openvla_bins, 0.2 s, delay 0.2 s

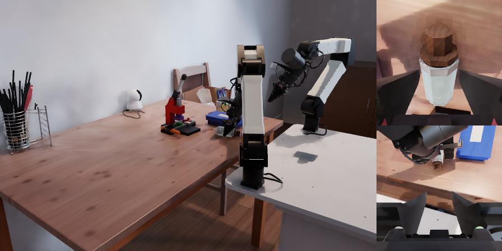R 339 -105 1322, -58 76 29, 36 -8 93, 43. L 167 28 1394, -32 84 44, -38 31 -87, 51. Camera 502, 1 -94 -33

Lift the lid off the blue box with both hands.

128 128 128 128 128 128 128 129 107 123 126 142 129 152
